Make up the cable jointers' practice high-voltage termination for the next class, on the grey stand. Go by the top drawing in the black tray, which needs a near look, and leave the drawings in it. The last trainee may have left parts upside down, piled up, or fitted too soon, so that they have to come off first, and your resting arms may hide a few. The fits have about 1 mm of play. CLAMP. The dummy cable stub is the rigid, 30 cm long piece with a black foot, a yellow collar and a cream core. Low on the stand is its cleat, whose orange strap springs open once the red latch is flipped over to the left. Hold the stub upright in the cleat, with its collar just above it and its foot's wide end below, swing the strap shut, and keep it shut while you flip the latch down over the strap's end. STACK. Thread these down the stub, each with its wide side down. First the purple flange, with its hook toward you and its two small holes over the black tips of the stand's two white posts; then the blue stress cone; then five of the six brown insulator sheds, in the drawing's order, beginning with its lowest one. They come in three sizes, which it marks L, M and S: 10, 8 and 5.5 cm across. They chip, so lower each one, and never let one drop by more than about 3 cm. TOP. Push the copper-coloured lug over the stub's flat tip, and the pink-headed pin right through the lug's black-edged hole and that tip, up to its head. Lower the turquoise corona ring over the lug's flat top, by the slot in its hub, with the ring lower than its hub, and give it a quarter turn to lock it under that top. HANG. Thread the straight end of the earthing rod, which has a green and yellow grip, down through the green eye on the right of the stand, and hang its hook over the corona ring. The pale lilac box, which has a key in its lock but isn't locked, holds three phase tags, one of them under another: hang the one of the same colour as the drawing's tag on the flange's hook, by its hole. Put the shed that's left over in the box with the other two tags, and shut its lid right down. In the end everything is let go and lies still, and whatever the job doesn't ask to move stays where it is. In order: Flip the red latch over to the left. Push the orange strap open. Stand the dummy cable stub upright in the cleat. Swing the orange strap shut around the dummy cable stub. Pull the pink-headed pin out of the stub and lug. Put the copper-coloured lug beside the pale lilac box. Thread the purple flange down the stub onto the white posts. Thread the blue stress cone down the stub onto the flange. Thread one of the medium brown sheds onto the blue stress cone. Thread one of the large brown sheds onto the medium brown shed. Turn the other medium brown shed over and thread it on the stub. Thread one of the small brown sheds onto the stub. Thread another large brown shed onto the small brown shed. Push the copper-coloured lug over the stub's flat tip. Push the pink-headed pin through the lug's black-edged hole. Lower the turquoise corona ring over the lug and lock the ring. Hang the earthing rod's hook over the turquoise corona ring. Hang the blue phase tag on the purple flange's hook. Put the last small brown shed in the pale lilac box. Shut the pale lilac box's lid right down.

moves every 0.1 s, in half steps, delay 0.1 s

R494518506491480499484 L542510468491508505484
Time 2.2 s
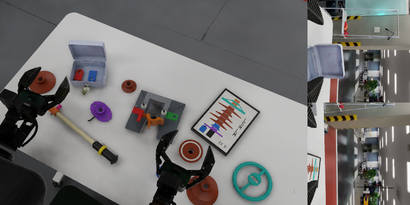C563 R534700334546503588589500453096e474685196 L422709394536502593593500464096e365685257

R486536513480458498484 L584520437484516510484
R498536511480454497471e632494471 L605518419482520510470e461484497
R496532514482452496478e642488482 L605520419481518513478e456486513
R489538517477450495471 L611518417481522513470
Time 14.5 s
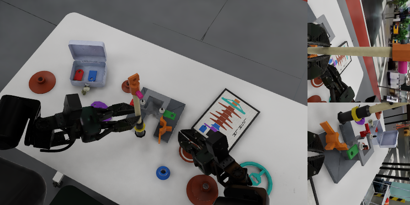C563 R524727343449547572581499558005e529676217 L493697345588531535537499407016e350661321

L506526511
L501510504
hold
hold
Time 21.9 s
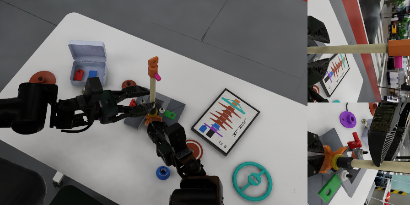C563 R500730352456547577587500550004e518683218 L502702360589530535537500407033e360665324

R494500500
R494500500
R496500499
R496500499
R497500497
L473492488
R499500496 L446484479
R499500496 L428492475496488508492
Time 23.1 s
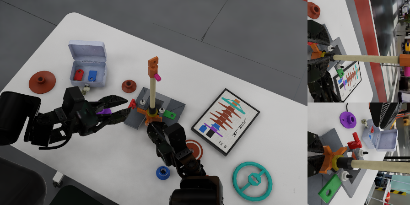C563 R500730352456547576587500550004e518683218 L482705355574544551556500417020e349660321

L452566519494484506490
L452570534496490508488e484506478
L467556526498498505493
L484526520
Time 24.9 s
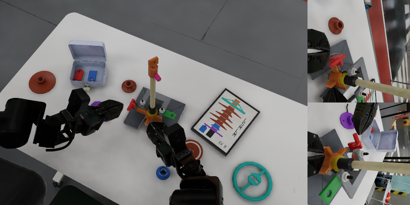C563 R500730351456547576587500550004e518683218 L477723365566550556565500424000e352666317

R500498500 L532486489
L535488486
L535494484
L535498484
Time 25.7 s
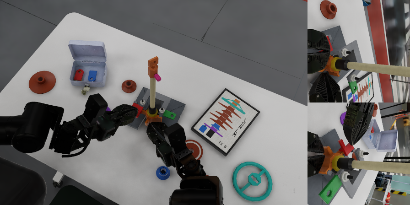C563 R500730351456547576587500550004e518683218 L488722360566550556565500424000e361671317

hold
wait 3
R515484476 L481476483500502500514
R528464452 L461452467500502500505
R536442451494502496505 L466420470500516500506
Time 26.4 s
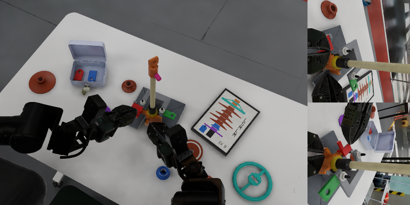C563 R501727349455546577586500551004e519682216 L486719358566550556564500423004e359669318

R529420462492502494505 L479400478500530500500
R518390490493498492509 L500370513503542501514
R511384502488498491508 L517364526503552503513
R510368516492500490512 L525350542507552502521
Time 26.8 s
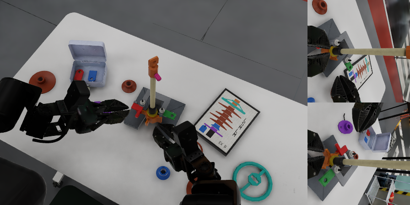C563 R506710342457553573586502550010e526678213 L484701352577554534541499409012e351655326

R510368518492500490509 L525356540505552502515
R510370516490498491512 L523354543504552501521e541442551
R508368518492498490508 L523356543503552503514e558444552
R507370519492498490512 L527364535503548501518
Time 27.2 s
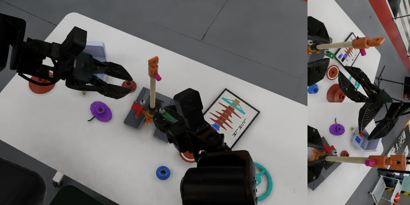C563 R507685344460562567586501551023e536669229 L488674357583556500500500400034e356641337

R504370518490498491509 L526374531503544501513
R507376519490500491511 L513432519501524502508
R523376511486504490507e587302548 L507476513
R524396507490504491505e561346534
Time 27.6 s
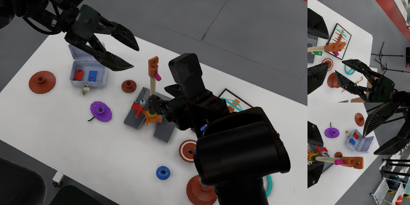C563 R505666347460567562585501553034e546652243 L492655362580557481476500403049e366631344

R525426504495506493500e536400517
R521468505501504496500e512460504
R508504499
R506506500
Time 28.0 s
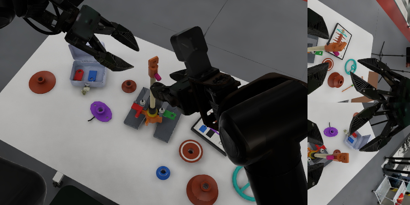C563 R508654347463570561585499552038e553635247 L492655362580557481476500403049e366631344

R504506501
R504506501
R504504501
R504504501
R504502499
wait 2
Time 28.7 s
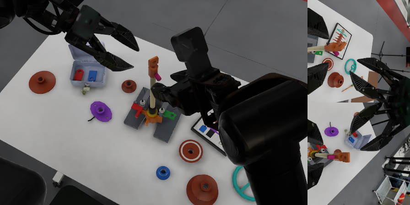C563 R508655347464570561586499552038e553636247 L492655362580557480476500403049e366631344

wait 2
R496522518500500500493
R490544537500500500493
R479554537496498501490
R477550531496496501493e500490506
R480538528498498501495e505484502
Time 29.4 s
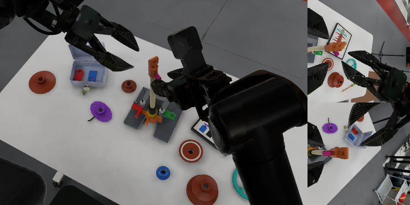C563 R506662354463570561586500552030e552637249 L492655362580557480476500403049e366631344

R492534520
R491516512
R493506505
R496500501502498499474
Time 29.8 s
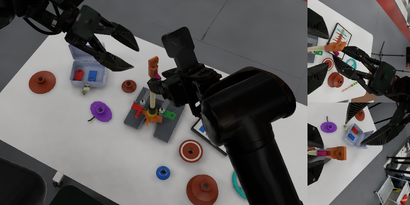C563 R505667357464571560586500552027e552635250 L492655362580557480476500403049e366631344

R496500501500498500474
R496502499500500500482
R498502501500500500489
R497500499500498500489
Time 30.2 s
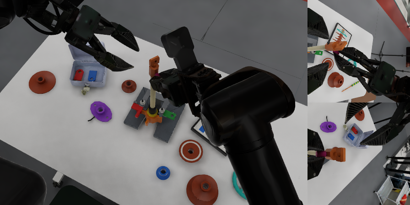C563 R505667358464571561585499552011e552635250 L492655362580557480476500403049e366631344

R497500499500500500489
hold
hold
hold
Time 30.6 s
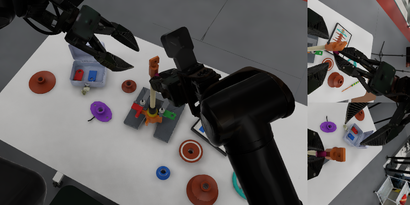C563 R505667358464571561585499552011e552635250 L492655362580557480476500403049e366631344

hold
R502500495
R505500490
R509500488
R511500488e514482478
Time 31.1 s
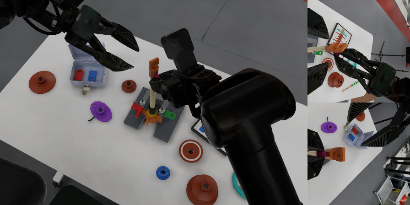C563 R505667357464571560585499552011e552635249 L492655362580557480476500403049e366631344

R511500488e517478475
R514502491
R511500490
R511500488
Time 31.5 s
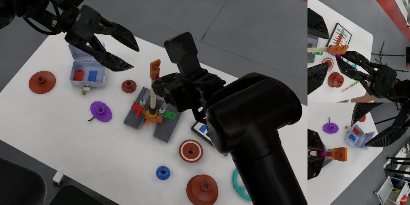C563 R506667354463571560585500552011e554633245 L492655362580557480476500403049e366631344

R509500488
R509500488
R511500488e511484477
R511500488e512482479
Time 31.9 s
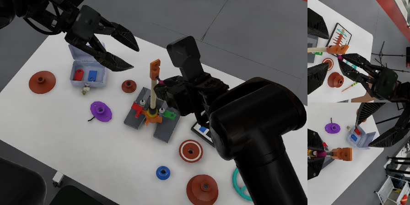C563 R507667352463571560585500552011e555632243 L492655362580557480476500403049e366631344

R513500489
R511500490
R509500490
R504500494
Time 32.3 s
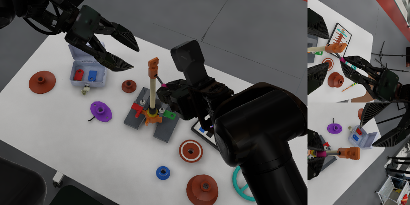C563 R509667350464571560585499552011e557630240 L492655362580557480476500403049e366631344

hold
hold
R503496501
R503496501
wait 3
R481530481500508500490
R459562461498518501490
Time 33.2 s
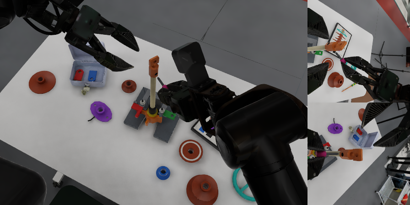C563 R509668349465571561586499551012e557631238 L492655362580557480476500403049e366631344

R449600450494516502490
R458614458496514499490
R462626458494514500490
R457630456494512502490
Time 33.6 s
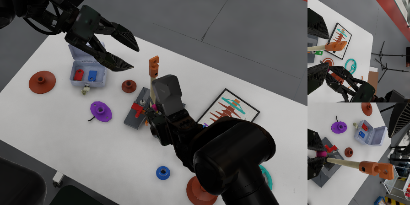C563 R502686342474571565592498539012e555642232 L492655362580557480476500403049e366631344

R460630457494512500490
R459632455492512501490
R456628458494512502490 L522520501500498500496
R456628458494512502490 L541538503500496500500
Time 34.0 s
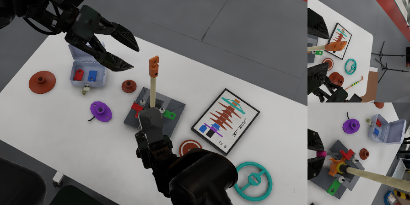C563 R496710336481572566596498529012e550654225 L493655362580557481476500403049e367632344

R461614463494508502490e458560472 L544546497498498501494
R470600468494506502490e460550476 L540538499500498500495
R481578481497504503490 L535530498
R487564488 L530524494
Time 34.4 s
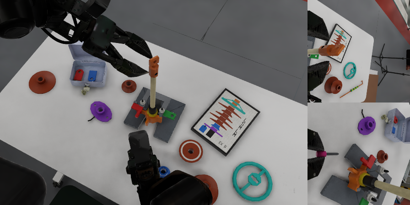C563 R490731330485573566597499523012e543664220 L501663362580557482478501402043e373635345

R494546494 L516514497
R494532494 L506506498
R495516498 L501500502500498500469
R494508496 L501500502500498500469
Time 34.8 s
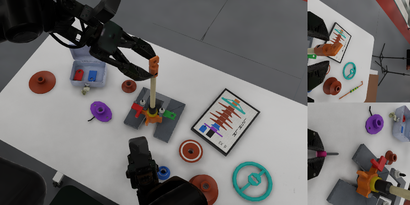C563 R490739329485574566597500522012e541666219 L504665361580557482478500402038e376637345

R495504498 L501498502500500500477
R495504498 L500498500500500500488
R495504498 L501498502500500500488
R495504498 L501498502500500500488
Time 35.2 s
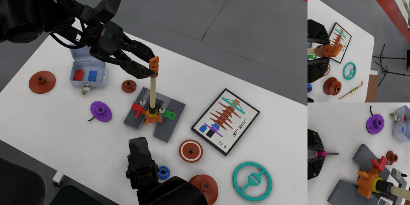C563 R489739329485574566597500522012e541666219 L504666361580557482479500402024e376637345

R497504497
hold
hold
hold
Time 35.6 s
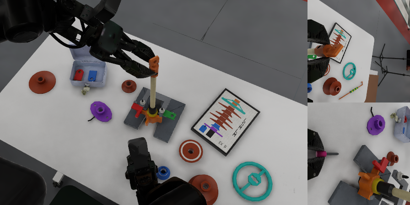C563 R489739329485574566597500523012e541667219 L504665362580557483479500402024e376637345

hold
R500500500500500500514 L500490500
R500500500500500500514 L500480500
R500500500500500500512 L502472499
R500500500500500500505 L503472501
R501482491 L501476502
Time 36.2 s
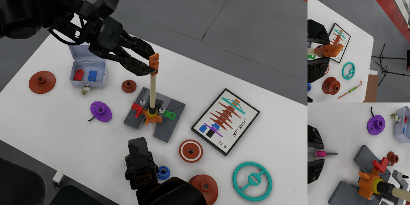C563 R489739329485574566597500523023e541666219 L504662362580558482479500402024e376635346

R504468482 L501480502
R509464482 L500484500
R508472487 L500486500
R505478490 L500488500
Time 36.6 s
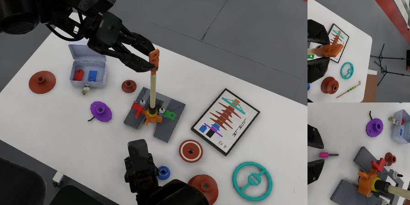C563 R489734326484574565597501523024e543664216 L504659362580557483479500402024e377634346

R507480491 L500488500
R506482494 L500490500
R506484494 L500492500
R506484494 L500492500
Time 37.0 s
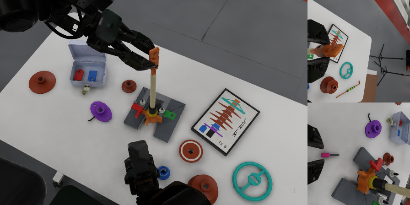C563 R489731324484574565597501523024e544662215 L504657362580557483479500402024e377633346

R506486494 L500490500
R506486494 L502490499
R505492496 L502494499
R504496501
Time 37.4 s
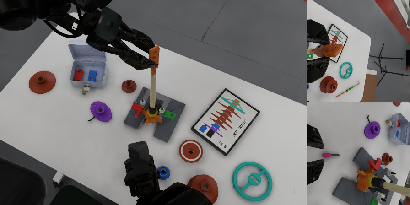C563 R490729323484574565597501523024e545661214 L504656362580557482478500402024e378632347

R504498501
R504498501
R503498501
R503498501
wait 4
R529494473504510501511 L473500507500498500490
R557490446511518500511 L447498512500494500490
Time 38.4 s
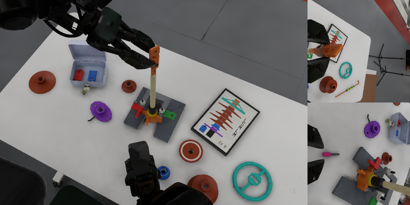C563 R491728322485573567598500521025e546659211 L503655362580557483479500402024e376633346

R574496426511520500519 L422538514502482499490
R570496421511520502514 L413578511502472499490
R560498430509518501516 L405602506499470503490
R548500439507514502511 L406598505499470503490
